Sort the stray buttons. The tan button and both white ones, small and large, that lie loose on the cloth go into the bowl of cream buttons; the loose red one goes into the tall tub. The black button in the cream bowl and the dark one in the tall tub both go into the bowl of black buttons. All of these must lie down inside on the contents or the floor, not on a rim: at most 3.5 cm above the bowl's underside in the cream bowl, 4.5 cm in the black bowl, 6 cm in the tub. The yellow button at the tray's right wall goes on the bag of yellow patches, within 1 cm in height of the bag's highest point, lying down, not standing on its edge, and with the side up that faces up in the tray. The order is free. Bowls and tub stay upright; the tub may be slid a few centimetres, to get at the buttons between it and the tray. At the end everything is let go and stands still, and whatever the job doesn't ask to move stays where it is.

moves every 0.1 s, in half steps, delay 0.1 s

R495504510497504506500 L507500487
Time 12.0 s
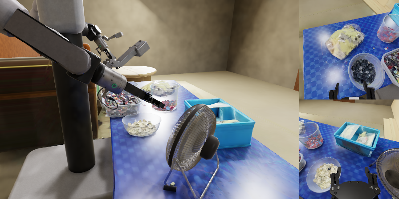C519 R508559406568556547556502417071e397474373 L451560582556583494492498400071e364483524

R490508521493506513500 L515502471500498502500
R480516546487510527500 L528506440499496506500
R472520562483516535500 L540506417501496508500
R470516582482518539500 L552504398501496506500
R472518588482520543500 L554504393499496506500
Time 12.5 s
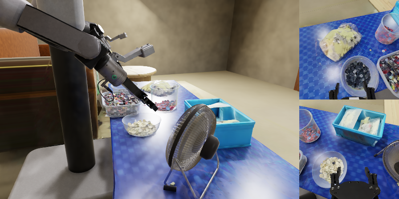C519 R502564413556577531546503411071e395476378 L457561569552586497496499400070e365485517

R480512587482520539500 L556504389497496506500
R484510585485518535500 L558502391499494506500
R492506566490512525500e538540562 L558502391499494506500
R500504548495508516500e533526537 L560502389499496506500e524510474
R502504520495502506500 L558502395499496506500e526510482
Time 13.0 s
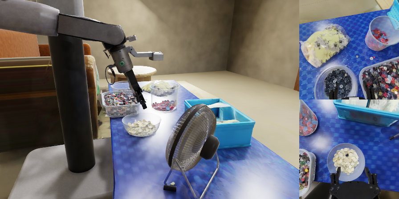C519 R495569430531595510531500405071e401486395 L470563543545589501502500400070e371487503

R503500512 L551502400499498508500
L539500427
L529500450498500502500
Re508502483 L512502479e506504503
Re508502483 L507500491e499502510
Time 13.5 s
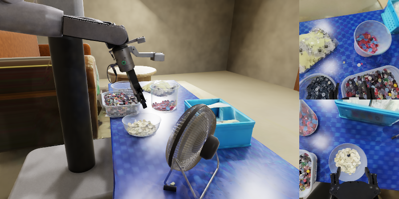C519 R495569432529595510530500405071e403487397 L479564525541591502504500400070e377489498

hold
hold
hold
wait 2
R504510504500498504460 L504506498500492502460
R507520507499496506460 L508514497497484506460
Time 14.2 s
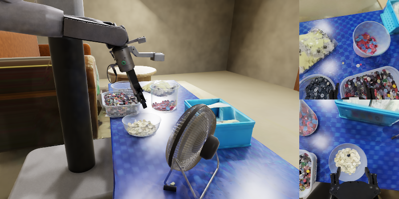C519 R495570432529595509531500405064e405488395 L480564524540592502505500400064e378490499

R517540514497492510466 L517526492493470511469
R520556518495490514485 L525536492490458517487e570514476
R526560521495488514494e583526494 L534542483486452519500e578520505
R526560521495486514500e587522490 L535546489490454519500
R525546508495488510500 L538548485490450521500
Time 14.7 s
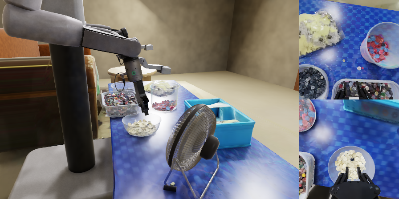C519 R498582436518598508538501408024e418493396 L484573523526596506538496407027e393493495

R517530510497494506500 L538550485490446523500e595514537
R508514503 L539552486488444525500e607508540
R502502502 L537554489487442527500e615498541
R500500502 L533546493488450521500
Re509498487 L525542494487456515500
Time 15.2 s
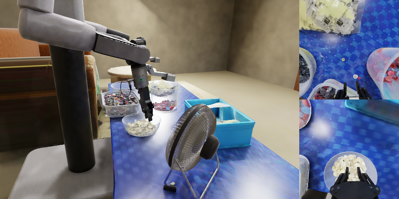C519 R501588437514599507542500409024e427495395 L492586519504600502577499436027e415494502

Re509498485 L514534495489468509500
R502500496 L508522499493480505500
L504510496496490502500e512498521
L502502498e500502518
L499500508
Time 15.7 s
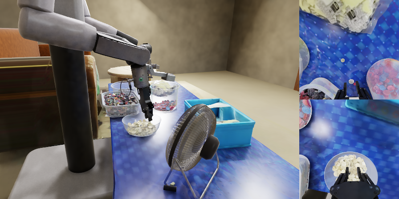C519 R501588437514599507542501409024e428495394 L495592517498600495589500454027e426492506

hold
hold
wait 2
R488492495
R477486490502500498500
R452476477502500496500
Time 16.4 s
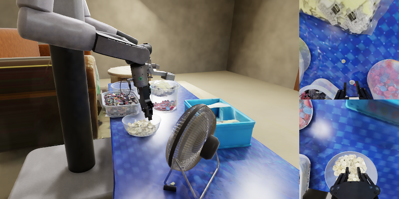C519 R500587437514599508542501409024e426494393 L495592518498600495589500454027e425493507

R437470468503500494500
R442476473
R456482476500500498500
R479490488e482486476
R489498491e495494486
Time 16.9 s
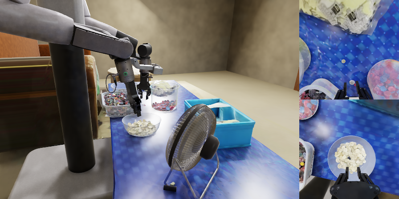C519 R490581432518598510542501409024e414489386 L495592518498600496589500454027e425493507

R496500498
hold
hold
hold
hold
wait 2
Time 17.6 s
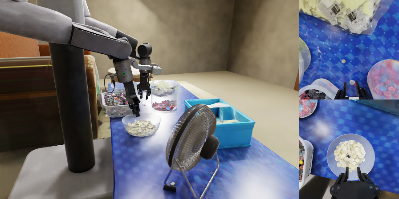C519 R489581431518598509542501409024e414489384 L495592518498600496589500454027e425493507

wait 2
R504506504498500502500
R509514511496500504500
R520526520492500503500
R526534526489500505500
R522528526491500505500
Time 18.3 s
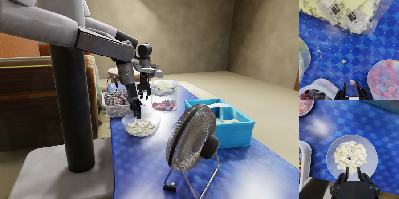C519 R490585434516599505542498409024e417491389 L495592518498600496589500454027e425493507

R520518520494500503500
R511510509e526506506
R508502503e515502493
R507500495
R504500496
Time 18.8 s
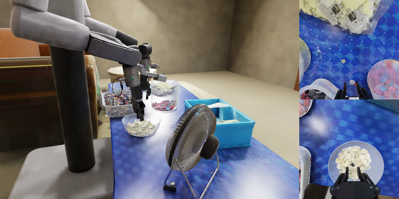C519 R492588437513599502542496410024e423494394 L495592518498600496589500454027e425493507

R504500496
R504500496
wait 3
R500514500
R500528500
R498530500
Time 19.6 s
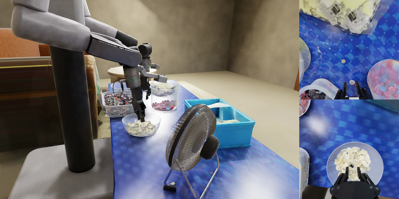C519 R493590437513599501542495409024e424494394 L495592518498600496589500454027e425493507

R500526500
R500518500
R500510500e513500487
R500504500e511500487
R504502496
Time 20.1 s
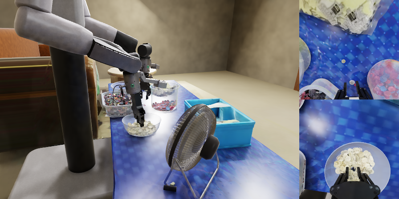C519 R493595437513599501542496409024e426494393 L495592518498600496589500454027e425493507

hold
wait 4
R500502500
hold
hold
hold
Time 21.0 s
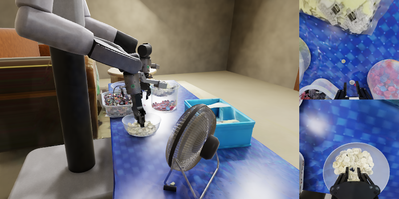C519 R493595437513599501542495410024e427494393 L495592518498600496589500454027e425493507

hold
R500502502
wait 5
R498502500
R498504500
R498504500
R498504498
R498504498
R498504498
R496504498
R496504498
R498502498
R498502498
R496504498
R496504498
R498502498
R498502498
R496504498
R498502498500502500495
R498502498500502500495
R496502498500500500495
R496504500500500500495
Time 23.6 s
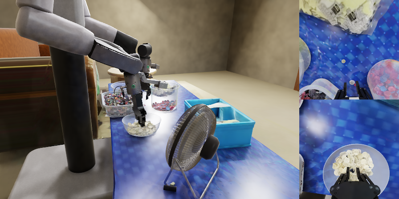C519 R494596437514599501542495409019e427494393 L495592518498600496589500454027e425493507

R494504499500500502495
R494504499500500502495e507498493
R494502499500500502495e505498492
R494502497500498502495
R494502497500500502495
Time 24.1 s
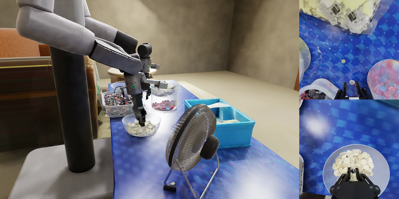C519 R494596437514599501542495409014e428494392 L495592518498600496589500454027e425493507

R494502499500500502508
R494502499
R494502497
R494502497
R494502497
R494502499
R494502499
R494502497
R494498497 L500512498
R494494499 L498522498
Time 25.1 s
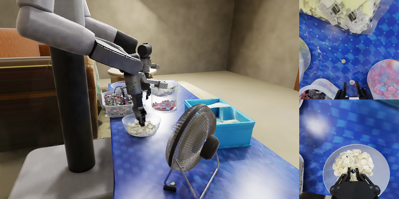C519 R494596437514599501542495409014e428494392 L495592518498600495589500454027e426493507

R498474498 L496528496
R502454500502502500500 L499530494e512498527
R505440509508506503500 L497518486e506500525
R505432513510508505500e489496493 L495506489
R514444539506508503500e500506526 L499502488
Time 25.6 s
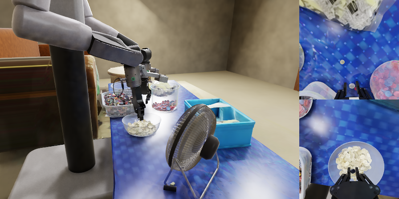C519 R493587438510599504540500408014e426494393 L494598516498600495589500454027e427492511

R525462561500508500500 L499502492
R529474599502510500500 L500502496
R534484610500510500500 L500504498e502500522
R534506616502510502500 L502506498e504498526
R534522614502512502500 L499508508
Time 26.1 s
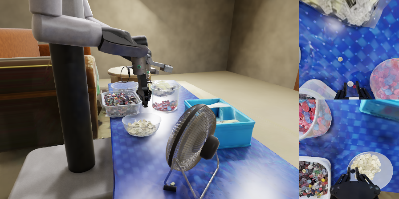C519 R498581457508600503532500405014e430496408 L494599514498600495589499454027e428492512

R530534591500512502500e571494559 L502504502500500500495
R525538581502510502500e577492541 L500502500500500500495
R525550536496506498500 L500502500500500500495
R514558521500506500500 L500504500500500500495e502498518
R505548507 L502502500500500500495e502498522
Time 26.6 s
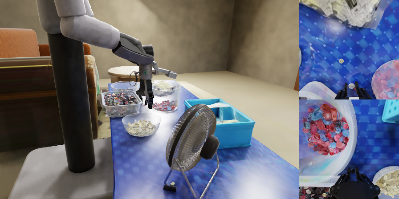C519 R502592475507600503522501403014e445495422 L494600514498600495589500454021e428492514

R506530501e536494497 L499502506502502500495
R506516503e533496491 L500502502500500500495
R511514491 L498502500500500500495
R509506495 L498502500500500500495
R506500499 L498500500500500500508
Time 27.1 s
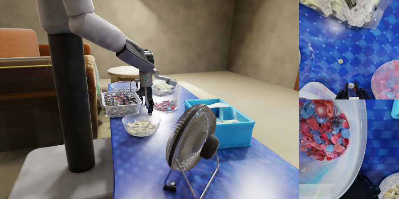C519 R502600476506600502522501402014e451494423 L494600514497600495589500454017e429491517

R506496501500500498514
R506496501500500498508
R506496501 Le501498514
R504498498e511498493 Le501498514
R504498498e511498493 L499502506
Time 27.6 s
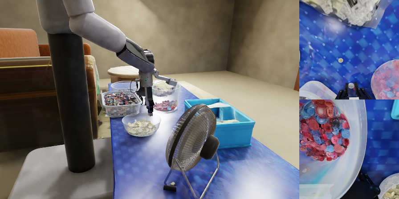C519 R502600476506600503522501402022e452494423 L494600514498600494589500455018e429491518

R508498499
R506496503
R504498502
R502498502
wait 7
R500482500 L500496500
R500466500 L498492500
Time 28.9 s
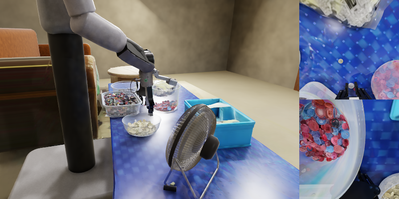C519 R503599476507600502522501402022e452494421 L494600514497600495589500454018e428491519

R500440498503496490500 L498472502502504498500
R501418494504492478500 L498456504502510496500
R496426474508490475500e457512406 L493428505507526491500
R492440451510490477500e468504385 L487406511513540487500e420512545
R503460406506488474500 L485396511514548483500e419504553
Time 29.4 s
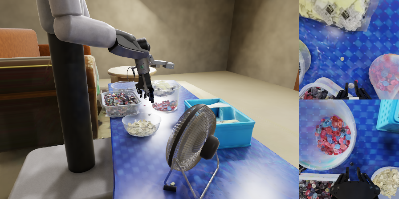C519 R504581474522597508527502404022e443495407 L493588516501600500582499443018e419493522

R502470392510488475500 L485394513516550483500
R499476377510488475500 L484408497516548483500
R499474377511486473500 L488422481516550483500
R499476375509486473500 L488452455509554489500
R500476373508488475500e471414381 L494474435501554494500
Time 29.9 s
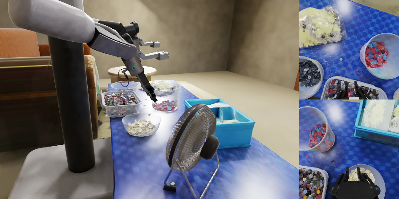C519 R507571448544587523538505408022e437486371 L490565516517598510548500412018e404493533

R498476373508488475500e474406395 L496498413498556496500e502500502
R496478373508488477500 L503510404501556494500e516502495
R496478373508486477500 L500520390498554498500
R500478371506488474500 L502520392498554498500
R497484377506488476500 L504520392498556496500
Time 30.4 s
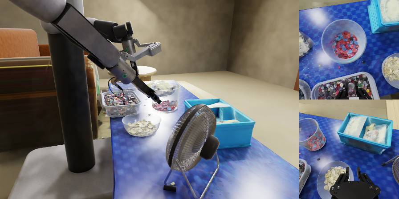C519 R510562420561569539549506413022e433464347 L489567492524597499500499400018e407492535

R496484387506488478500 L504520394500556496500
R496492413501492486500e489470485 L502522394500556496500
R495498441501496492500e486486495 L504520394500556496500
R499498472 L503520398500554496500
R497504486 L506520396501554494500
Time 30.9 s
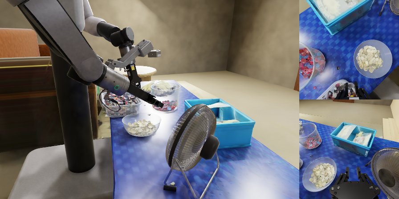C519 R510558400568556547556502417022e432453342 L489573464523596485451498413018e423490532

L508522408501552494500
L509524421501548494500e586468462
L515540443501530494500
L518554457499516494500
L515562473498508496500
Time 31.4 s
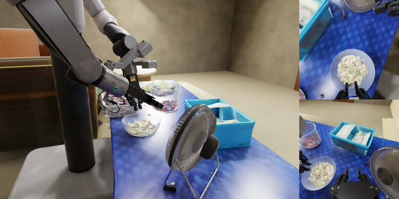C519 R510558399568556547556502417022e432453342 L491581443520595475423500436018e441485523

L514560481498506496500
L507544491
L498528496
L498512496500500500514
L498504496498500500507
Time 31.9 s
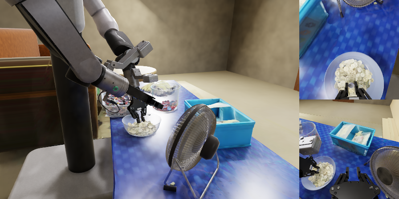C519 R510559399568556547556502417022e432453342 L494592441521594474421501439020e443485514

L499500494
L496500498
hold
L498498496
L498498496
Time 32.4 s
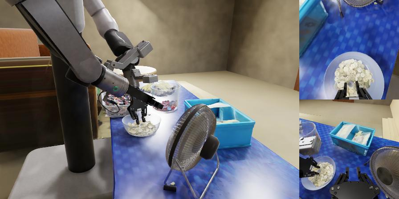C519 R510559399568556547556502417022e432453342 L493593440521594473421501439025e443485514

L498498496
L498498496
L498498496
L498498496
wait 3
L496488502502500502500
L493476505504498502500
L497452516504496504500
L492434523505494507500
L505440537506488505500
L512454543506482505500
